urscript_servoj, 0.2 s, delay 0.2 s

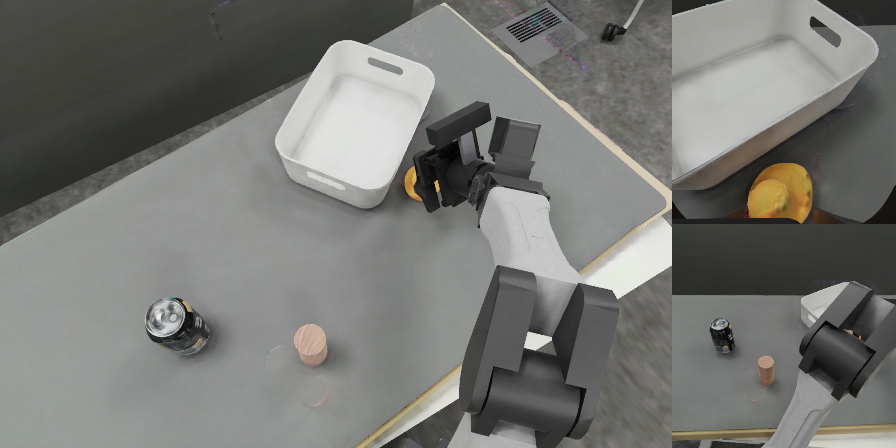R joints -68 116 80 -12 -34 -31, 255 -428 52, 73 -30 -62, -39 -92 -1, 61. Camera 149 -1 759, 25 -34 -91, -81 -58 -1
servoj([-1.1874, 2.0260, 1.3902, -0.2080, -0.5974, -0.5485])
rq_move(45)

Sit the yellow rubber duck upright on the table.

servoj([-1.1673, 2.0432, 1.4001, -0.2011, -0.5756, -0.5267])
rq_move(41)
